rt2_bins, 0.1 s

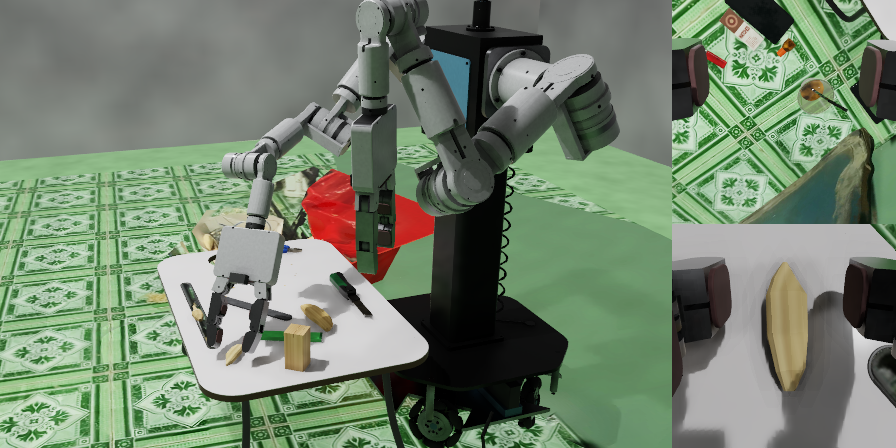R 678 106 38, 34 43 -84, 75 -66 -3, 78. L 447 429 363, -5 -4 -100, -66 -75 6, 102. Camera 982 1680 921, -32 -88 -34, -94 34 0

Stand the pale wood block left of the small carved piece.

0 128 128 133 128 128 128 1 128 128 128 128 128 128 0
